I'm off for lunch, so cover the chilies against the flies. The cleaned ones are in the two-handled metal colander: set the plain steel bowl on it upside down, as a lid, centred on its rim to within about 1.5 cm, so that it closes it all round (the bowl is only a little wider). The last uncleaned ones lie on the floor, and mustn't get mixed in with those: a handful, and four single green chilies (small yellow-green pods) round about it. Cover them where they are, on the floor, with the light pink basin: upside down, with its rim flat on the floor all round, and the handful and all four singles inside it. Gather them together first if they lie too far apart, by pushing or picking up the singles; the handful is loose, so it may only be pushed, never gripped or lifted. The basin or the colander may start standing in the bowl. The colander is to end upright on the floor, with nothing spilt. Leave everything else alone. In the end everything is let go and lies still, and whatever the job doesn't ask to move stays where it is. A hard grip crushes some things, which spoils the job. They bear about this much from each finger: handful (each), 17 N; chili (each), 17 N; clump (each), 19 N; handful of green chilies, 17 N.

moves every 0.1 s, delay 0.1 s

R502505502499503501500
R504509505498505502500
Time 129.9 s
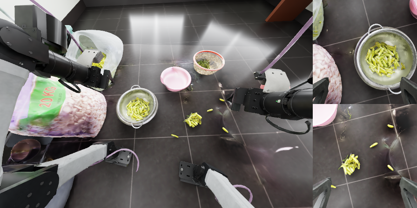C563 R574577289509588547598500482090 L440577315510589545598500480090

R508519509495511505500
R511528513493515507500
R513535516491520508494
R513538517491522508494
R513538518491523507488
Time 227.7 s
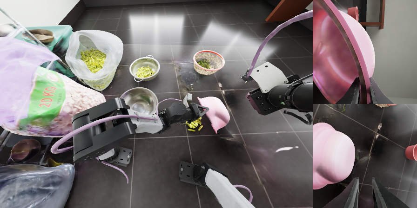C563 R582573294524581553582454534018 L560605294596507526507400501010

L500494500
L500497500
hold
hold
hold
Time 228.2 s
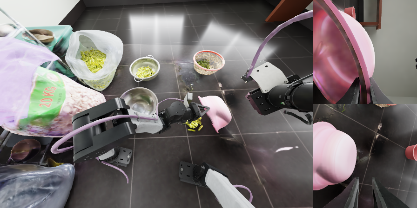C563 R582573294524581553582454534018 L560603294597505526505400500010

hold
L500504499
L499510498
L499515498
L498522497
L498519498
L499511498
L500505498
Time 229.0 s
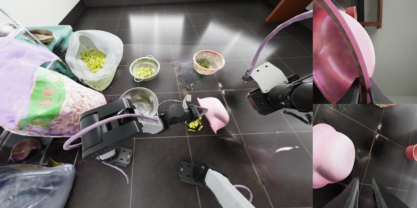C563 R582573294524581553582454534018 L559607293597505525505400500010

L500505498
L500506498500499501514
L500506498500499501505
L500508499
L499512501498499503495
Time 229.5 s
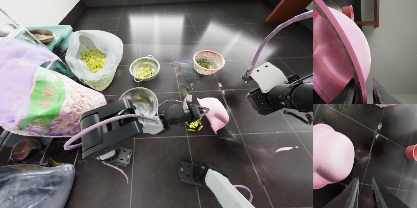C563 R582573294524581553582454534018 L560605292597501525502400498015

L498512502498499504500
L498510502498499504500
L499508502499499503500
L494508500499500503500
L488509499
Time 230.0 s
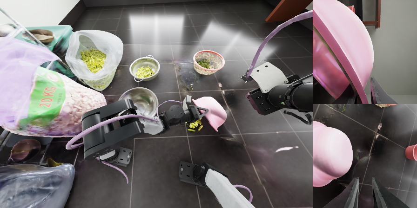C563 R582573294524581553582454534018 L559607292597503525503400499015

L480513496499501503511
L475511496499501502511
L472514496499501503519
L473508497500502501513
L483494497502502497507
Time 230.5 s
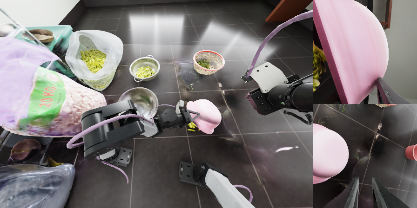C563 R582573294524581553582454534018 L550620290596514525513401503034

L488489498503502495510
L491488498504502494510
L490492498503502495506
L492493500503502496500
L495495500502502496506
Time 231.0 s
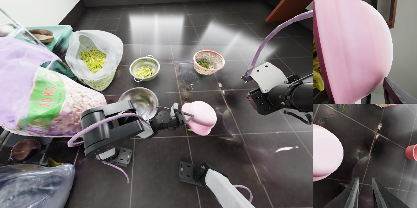C563 R582573294524581553582454534018 L544623289596516525515401504048

L496497500502502497506
L496500500502502498500
L497500500502501498500
L497499500502501497500
L497499500502501497500
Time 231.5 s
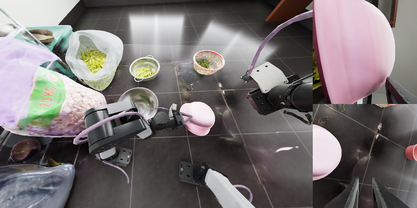C563 R582573294524581553582454534018 L543626289596517524516401504053

L498498500502501497500
L499494501502501497500
L500491502502501497500
L500490502502501497500
L500491502502501497500
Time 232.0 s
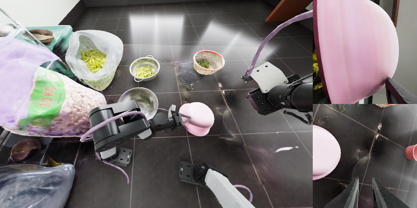C563 R582573294524581553582454534018 L542628288595517524517402504053

L500490502502501497500
L501491501502501497500
L501492500501501497500
L501493500
L501495500
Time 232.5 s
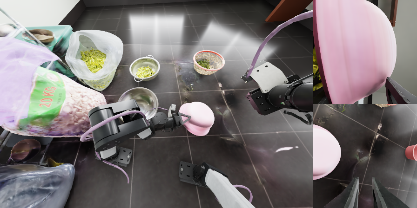C563 R582573294524581553582454534018 L542627288596516524515401503053

L501497500
L501497500
L501498500
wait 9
L499502498500500501500
L498506495500500503500
L497509493499500505506
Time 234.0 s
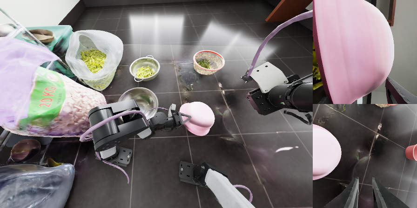C563 R582573294524581553582454534018 L542626288596514523514401502053

L495513492499500506506
L494519492499500508507
L492523493498499509500
L491524495498499510507
L490525496498499511505
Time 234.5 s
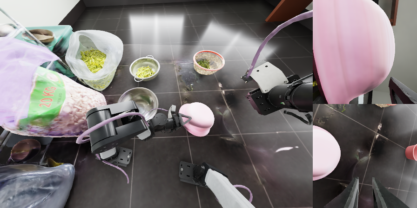C563 R582573294524581553582454534018 L541627287596517523517402504063

L489524497499500511507
L488523497499500511505
L488523496499500511506
L488523496499500511500
L489523496499500510506
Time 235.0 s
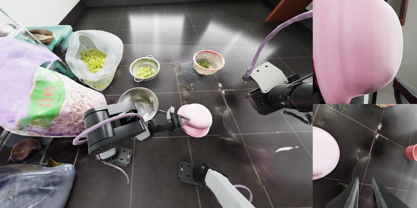C563 R582573294524581553582454534018 L539632285594526522525403506073

L488523497499500509500
L490520497500500507500
L490519498500500507500
L491519498499500508500
L490519498498500512506
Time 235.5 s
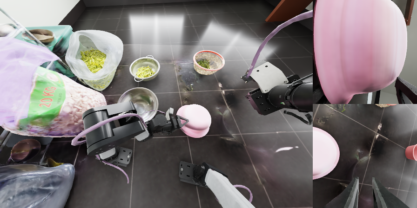C563 R582573294524581553582454534018 L537635285593530522529404506078

L488518498497500516506
L487514498497500519506
L487513499497500522500
L488517499496499523500
L487522498495499523500
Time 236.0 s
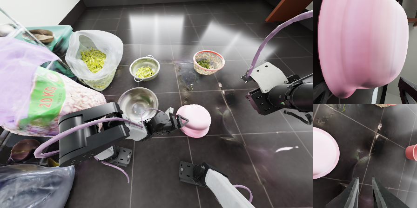C563 R582573294524581553582454534018 L536634284589541521540409508086

L486526497496500519500
L487526497497500515500
L490521497498500511500
L493515498499500508500
L494512499499500506500
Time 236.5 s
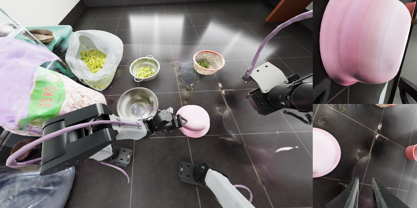C563 R582573294524581553582454534018 L533637284582553520552415512086

L496510500500500505500
L497508499500500504500
L498506500500500503500
L498505500
L499503499
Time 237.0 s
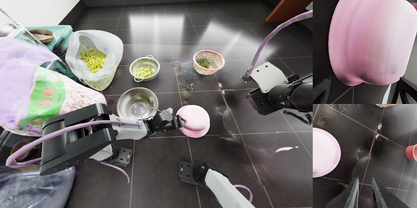C563 R582573294524581553582454534018 L532639284580557520555418512086

L499502499
L500502500
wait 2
R496506502499499503500 L493495498
R492511505497499506500 L485488496
R485519509495499511500 L477478502500499502500
R480527511492499517500 L471471508500498503500
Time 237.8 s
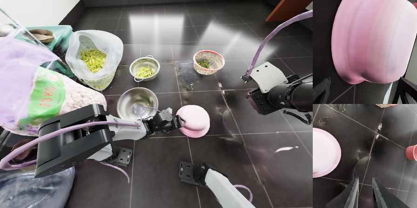C563 R582574295523582553583455534018 L531637284580557520556418512086

R478527510492499517500 L472476512500497505500
R475526509492499518500 L469484513498497508500
R473523508493499518500 L469487514497498510500
R471525508492499520500 L468483518498497510500
R470526508491499520500 L468478519499497509500
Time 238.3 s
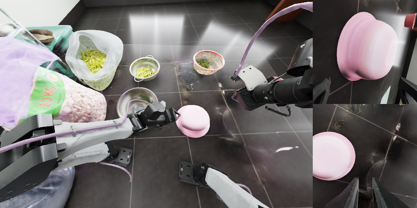C563 R576582299507589545588473538018 L521626291575560526559420514086

R469525507490499520500 L467478516499497509500
R468524506490499520500 L465480515498496509500
R474518503491499516500 L472487508497498507500
R474516503491500516500 L472487507497498507500
R472516504491500516500 L471484508498498507500
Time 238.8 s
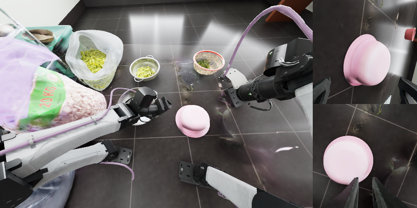C563 R568591302490593536591494541018 L510616300568565533564425518086

R469518506490499518500 L467477513499496507500
R474513505492499515500 L475479509500497504500
R474512505492499515500 L474480507500497504500
R472511505492500516500 L471482507499497505500
R468513507491499518500 L467476512500495506500
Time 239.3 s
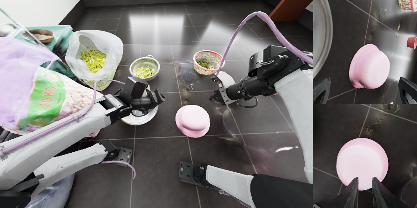C563 R561597305476593528590511541018 L500609306561570538567429521086

R472511504491499515500 L475478509501497504500
R472511504491499516505 L475478506501497504500
R470510505490500516505 L471479506500496504500
R467512506489500518500 L466474511501494505500
R471510504490500515500 L474477508502496503500
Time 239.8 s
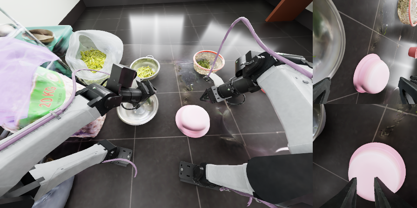C563 R553603308462591519587528541022 L489600313554572544570433526086

R471510503490500516500 L475478506502496503500
R469509503490500517500 L472479506502495504500
R465512505489499518500 L467474511503493505500
R470510503490499516500 L474477509503495503500
R470509504490500516500 L473478508503495504500
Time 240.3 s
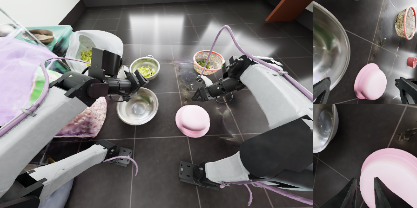C563 R545609311449585510581544538022 L478590318547572551570434528086

R469508505490500517500 L471481508502494505500
R466511507488500518500 L467476512503492505500
R470509504489500516500 L474482510502494504500
R470509503489501516505 L473484510502494505500
R469508504489501517505 L471485510501494505500
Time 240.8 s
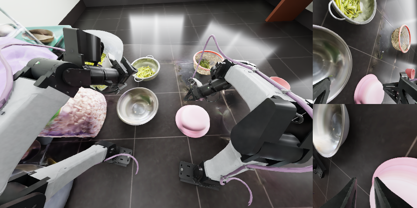C563 R536615314437578501573559534023 L468580324539570560570435530086

R465511506488501518500 L466479513503492506500
R470510505490501516500 L473483510503494504500
R470510505490501516500 L473483508503494505500
R470509506490502517500 L470484508502493505500
R467512508488502519500 L465478511503491506500
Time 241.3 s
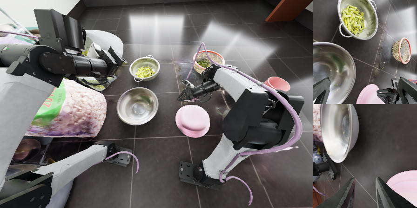C563 R527621317425566494563573527027 L456571329528569567571438534086

R472510505490502516500 L473483509502493505500
R471509505490502516500 L477487506502495504500
R471507505490503516500 L480492503500496504500
R470510506489503516500 L479492503501495503500
R472511505489503515500 L483491503501496503500
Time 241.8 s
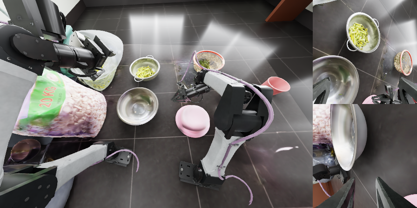C563 R519627319417555490552583519027 L447565332519567571571440537086

R476507504491503513500 L488495501501497502500
R480502503493503511500 L493498501
R482500502494503510500 L496501500
R483501500493502509500 L497501500
R484504498492502508500 L497501500
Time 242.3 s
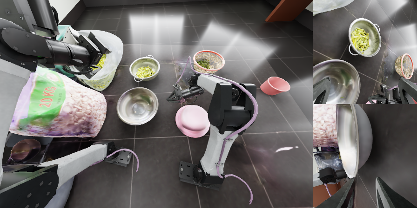C563 R513629321412546489544588515027 L444563333516567573571441538086

R484506497491501507500 L497501500
R484506496492501507500 L497501500
R487505495492501506500 L498500500
R490504495493501506500
R492503494492501505500
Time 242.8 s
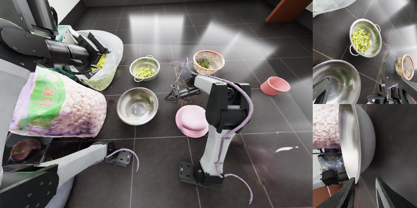C563 R509630322410543489541590513027 L443563332516567573571441539086

R493504493492501505500
R493504493492501504500
R493504493492501504500
R494504494493500504500
R496501496495500503500
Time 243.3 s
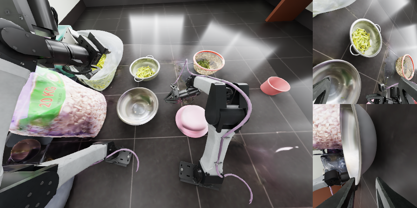C563 R508631321409540489539591510027 L443563332516567572571441539086

R498499497497500502500
R500496498
R500496499
R500497500
R500498500
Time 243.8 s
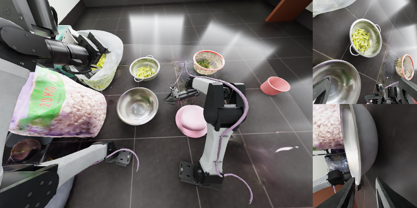C563 R508632320408537487537593505027 L443563333516567573571441539086

R500498501
R500498501
R501498501
R500498501
R500498501
R501498501
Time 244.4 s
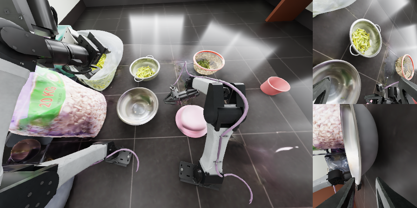C563 R507632320408537487537593506027 L443563333516567573571441539086

R500498501
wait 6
R495499501
R490500501
R483502501
R479503501501501500500
R478505500
R479506501
R482505502500503501500
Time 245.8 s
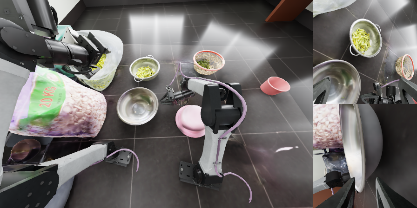C563 R500633319409539486538592508027 L443563333516567573571441539086

R484505503500503501500
R490502504500503501500
R495500504500503502500
R499500503
hold
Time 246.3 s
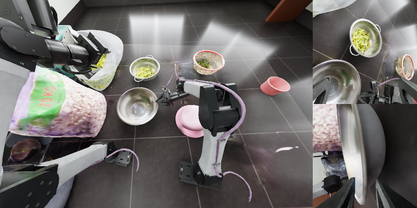C563 R495634319409539487539592507027 L443563333516567573571441539086

hold
hold
R501499500500501501473
R501498501501501501473
R501499501501500500489
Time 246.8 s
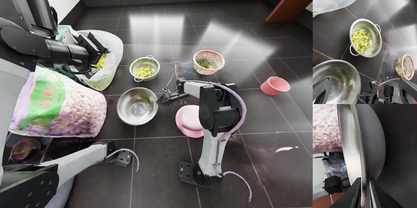C563 R495634319408538488538592506007 L443563333516567573571441539086

hold
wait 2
R500491501
R500483501
R500466501
R501450501
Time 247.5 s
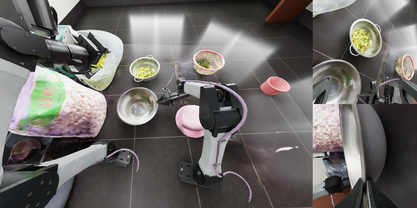C563 R495633319408538488538592506004 L443563333516567573571441539086

R500438501
R500433500
R500440498
R498441497499500505497
R495449496499500509498
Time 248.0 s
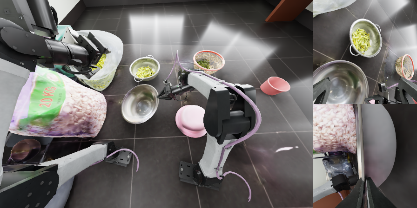C563 R497619320412547488546588507003 L443563333516567573571441539086

R493454497500500511498
R491457498501500513498
R490458500502500514498
R490458501503501515498
R490458502503501515498
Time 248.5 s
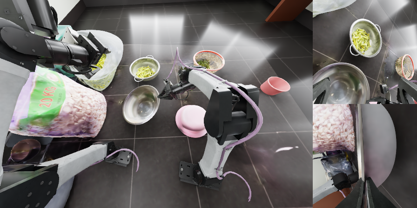C563 R498617319414550486550587504003 L443563333516567573571441539086

R490460502503501515498
R490464502503500515498
R490471502501500514498
R491479500499500514498
R491484499498500514498
